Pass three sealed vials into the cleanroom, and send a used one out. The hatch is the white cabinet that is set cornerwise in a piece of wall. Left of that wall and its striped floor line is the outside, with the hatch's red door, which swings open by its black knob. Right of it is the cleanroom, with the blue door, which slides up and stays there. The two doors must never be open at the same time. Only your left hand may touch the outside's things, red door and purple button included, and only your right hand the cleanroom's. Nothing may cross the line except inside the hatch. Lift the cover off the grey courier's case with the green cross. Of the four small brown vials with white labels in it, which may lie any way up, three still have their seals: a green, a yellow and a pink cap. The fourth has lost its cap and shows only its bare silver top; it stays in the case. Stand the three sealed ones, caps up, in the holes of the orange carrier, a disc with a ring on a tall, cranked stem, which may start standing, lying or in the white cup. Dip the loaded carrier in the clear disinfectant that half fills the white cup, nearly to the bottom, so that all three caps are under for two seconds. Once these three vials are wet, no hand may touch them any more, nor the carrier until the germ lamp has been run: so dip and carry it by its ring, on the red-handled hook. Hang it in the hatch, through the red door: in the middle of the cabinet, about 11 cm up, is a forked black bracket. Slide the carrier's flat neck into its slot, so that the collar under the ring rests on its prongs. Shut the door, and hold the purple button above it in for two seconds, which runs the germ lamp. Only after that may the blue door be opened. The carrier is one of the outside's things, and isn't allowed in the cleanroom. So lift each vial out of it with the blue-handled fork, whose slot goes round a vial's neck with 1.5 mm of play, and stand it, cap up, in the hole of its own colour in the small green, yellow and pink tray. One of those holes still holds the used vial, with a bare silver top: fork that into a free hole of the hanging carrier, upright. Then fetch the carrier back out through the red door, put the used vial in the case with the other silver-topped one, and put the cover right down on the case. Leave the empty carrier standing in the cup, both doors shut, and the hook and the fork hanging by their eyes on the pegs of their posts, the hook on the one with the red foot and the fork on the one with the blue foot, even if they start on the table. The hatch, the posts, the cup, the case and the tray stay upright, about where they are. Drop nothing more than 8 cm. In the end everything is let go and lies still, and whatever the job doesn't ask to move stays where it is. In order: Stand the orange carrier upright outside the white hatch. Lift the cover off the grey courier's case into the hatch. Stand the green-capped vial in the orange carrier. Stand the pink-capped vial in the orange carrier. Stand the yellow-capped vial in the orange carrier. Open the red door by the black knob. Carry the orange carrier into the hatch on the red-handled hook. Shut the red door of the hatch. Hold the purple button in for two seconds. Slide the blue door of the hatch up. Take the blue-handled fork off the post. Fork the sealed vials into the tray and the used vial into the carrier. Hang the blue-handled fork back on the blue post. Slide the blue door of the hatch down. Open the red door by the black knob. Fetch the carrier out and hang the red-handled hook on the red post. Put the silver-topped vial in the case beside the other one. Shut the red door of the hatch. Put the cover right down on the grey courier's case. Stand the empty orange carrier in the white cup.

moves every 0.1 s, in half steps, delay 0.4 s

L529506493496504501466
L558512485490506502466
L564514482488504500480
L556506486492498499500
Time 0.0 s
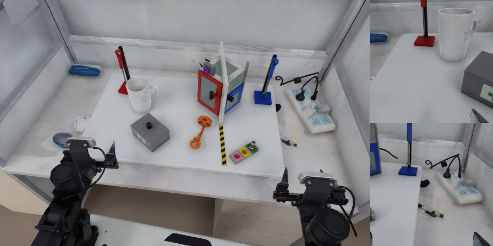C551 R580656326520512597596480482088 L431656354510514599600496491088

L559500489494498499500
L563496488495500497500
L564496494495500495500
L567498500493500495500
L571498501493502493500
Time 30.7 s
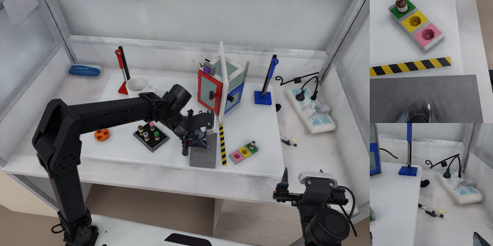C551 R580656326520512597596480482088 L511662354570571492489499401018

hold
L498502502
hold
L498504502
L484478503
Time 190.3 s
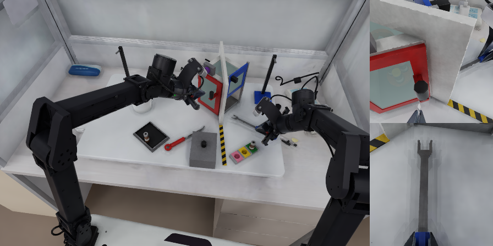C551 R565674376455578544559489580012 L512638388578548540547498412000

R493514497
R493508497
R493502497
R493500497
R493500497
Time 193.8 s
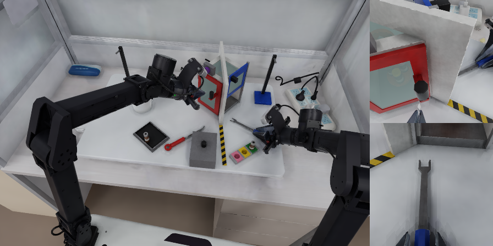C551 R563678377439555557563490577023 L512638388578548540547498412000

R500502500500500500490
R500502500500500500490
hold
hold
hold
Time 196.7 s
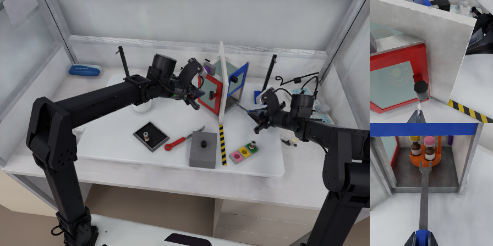C551 R558669391441547565571492570012 L512638388578548540547498412000

hold
hold
hold
R497498505
R492498510
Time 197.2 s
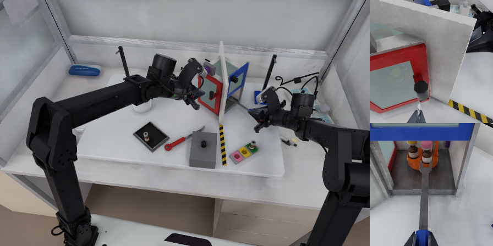C551 R558668392442546567571490569012 L512638388578548540547498412000

R488498512
R486504511
R488506510
R493506507
R496506503
R498506500
R498506500
R498506500
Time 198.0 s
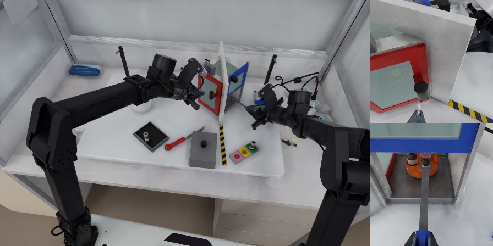C551 R556667395442546567571489569012 L512638388578548540547498412000

R498506500
R498504500
hold
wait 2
R496502503502498502490
R493502507
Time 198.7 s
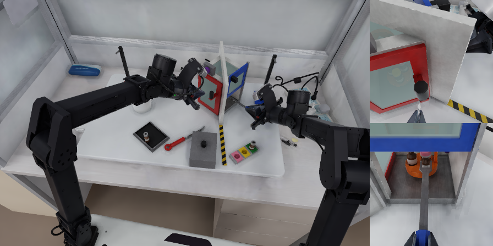C551 R556667395441546567571490569012 L512638388578548540547498412000

R490500510
R487496508
R487498508
R490500510
R492500512
R492500510
R495500505
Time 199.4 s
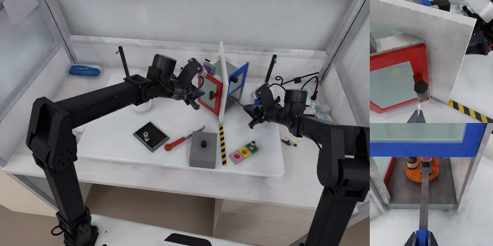C551 R554668397441545567571490570012 L512638388578548540547498412000

hold
hold
hold
hold
R502488500
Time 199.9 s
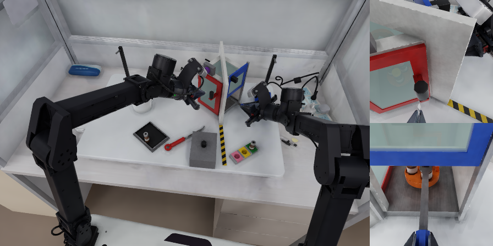C551 R552668399441545567571490570012 L512638388578548540547498412000

R502476500
R502468498
R501462496
R502472498
R502486498
R501494496
R502494498
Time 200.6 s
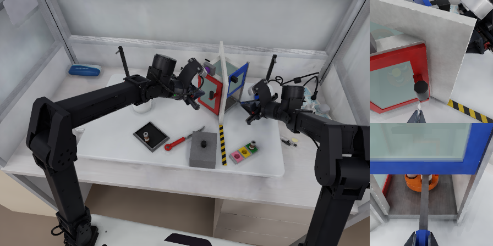C551 R552665399441545566571490570012 L512638388578548540547498412000

R502494498
R502494498
R500492498
R500494498
hold
hold
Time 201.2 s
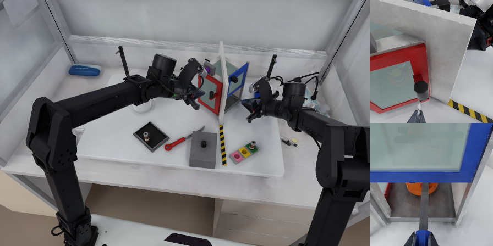C551 R552663399441545567571490570012 L512638388578548540547498412000

hold
R502502491
R507502484
R511504480
R512502475
R517500470
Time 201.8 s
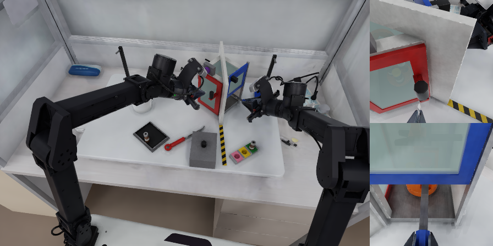C551 R552662398441545567571490570012 L512638388578548540547498412000

R521500468502498500490
R531502458
R542506450
R541506444
R536506439500498500490
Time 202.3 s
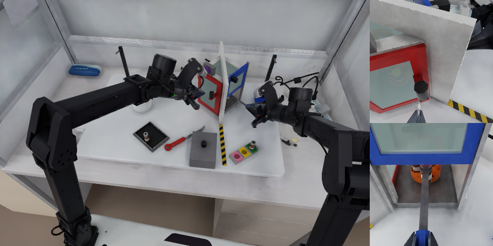C551 R556663393441546567571491569012 L512638388578548540547498412000

R509498429498500502490
R490492425498502502490
R484492446
R487492450500502502490
R485494438500504502490
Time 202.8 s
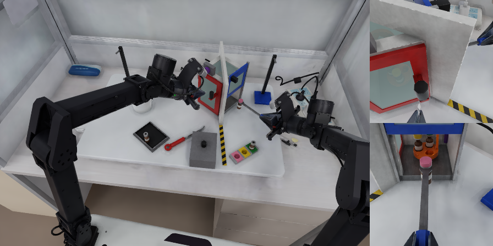C551 R566663380443546568573490568012 L512638388578548540547498412000

R489494451
R491500451500504500490
R489506439498506500490
R491506449498506500490
R491510451496506501490
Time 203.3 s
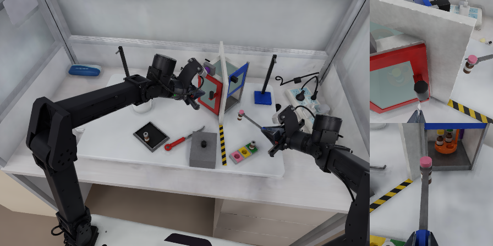C551 R563660364444545569574490567012 L512638388578548540547498412000

R489518439496506501490
R491516449
R491520449496506501490
R492524445496506501490
R491524449496506501490
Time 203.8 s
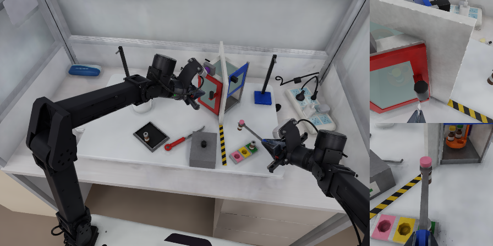C551 R560660349446545572576489564012 L512638388578548540547498412000

R492522459496506501490
R496520466496504501490
R497518470494504501490
R495518474
R498516480
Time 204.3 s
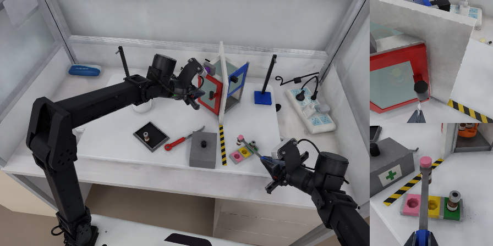C551 R557663338449544573578489561012 L512638388578548540547498412000

R499516486
R499518492
R497520496
R498520500
R498520500
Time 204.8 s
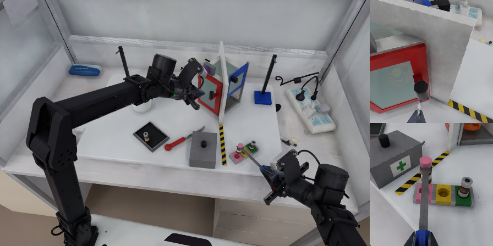C551 R556665332450545574579489560012 L512638388578548540547498412000

R500514502
R500508502
R500506502
R500506502
R502506502
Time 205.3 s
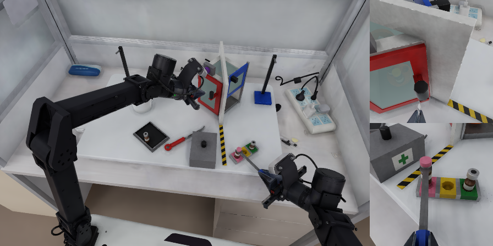C551 R555668331450546573579490560012 L512638388578548540547498412000

R502506502
R502504502
hold
hold
hold
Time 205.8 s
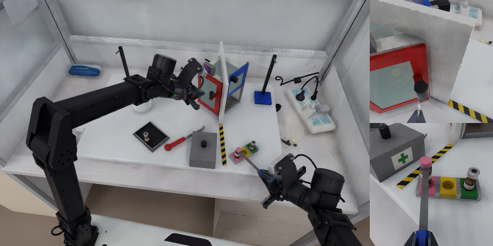C551 R555669331450546573579490560012 L512638388578548540547498412000

hold
R500502500500502498490
R500502500
hold
hold
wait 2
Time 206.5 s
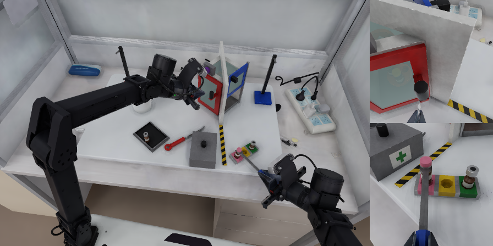C551 R556669331451546574580490559012 L512638388578548540547498412000

R498508500
R500512500
R500512502
R500504502
hold
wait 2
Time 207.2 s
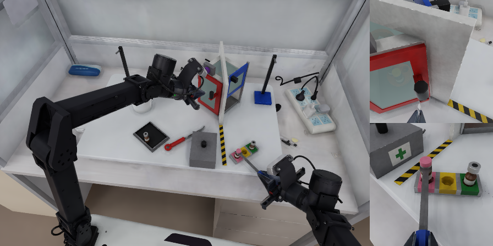C551 R555671331451547574580490559012 L512638388578548540547498412000

R502504500
R502510500
R500512500
R500510500
R500506500
hold
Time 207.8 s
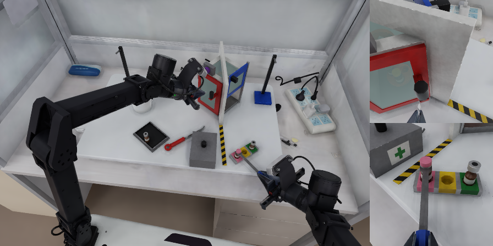C551 R555672331451547574580490559012 L512638388578548540547498412000

R503502495
R506502489
R505502483
R504504479
R504504479
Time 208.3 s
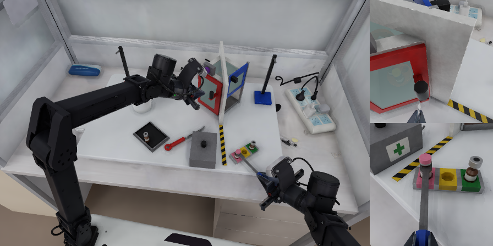C551 R556673331451546574580490559012 L512638388578548540547498412000

R502504479
R500504480
R501504482
R503504481
R499504486
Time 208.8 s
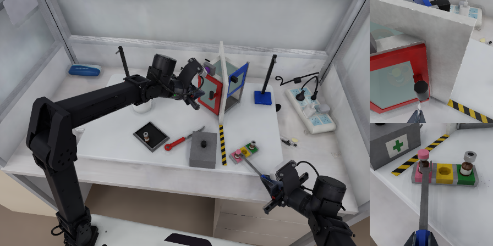C551 R558673328452546575581489558012 L512638388578548540547498412000

R496502489
R495502493
R493502495
R495502495
R495500497
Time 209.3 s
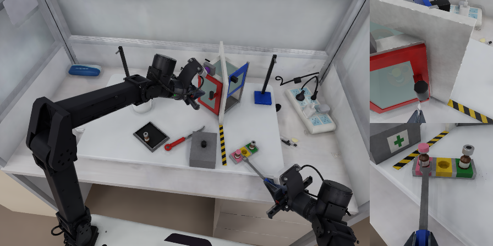C551 R560673325453546575581489558012 L512638388578548540547498412000

R495502497
hold
hold
hold
hold
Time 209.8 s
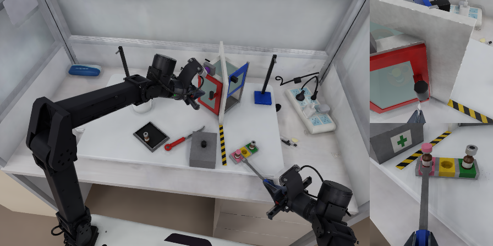C551 R559673325452546574580489559012 L512638388578548540547498412000

R500462500
R500424500
R501428528502496500490
R499458551
R502476557498498500490
R508476568504500497490
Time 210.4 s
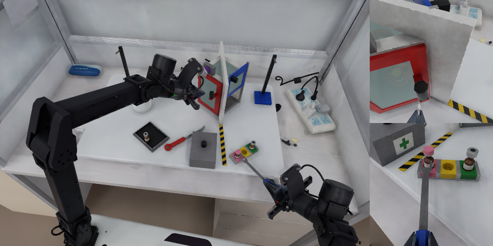C551 R559669325451546574580490559012 L512638388578548540547498412000

R508482578504498497490
R509486582
R507490584506498497490
R507496584
R507498582504498497490
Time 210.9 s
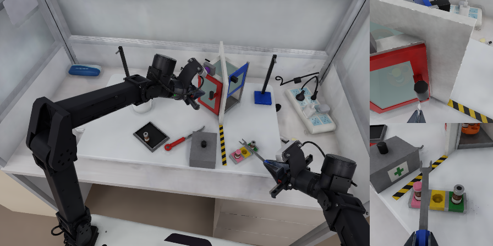C551 R558661336447547571577492563012 L512638388578548540547498412000

R509500580
R507506580504498497490
R506510578504498497490
R506514578506498497490
R506514578506498497490
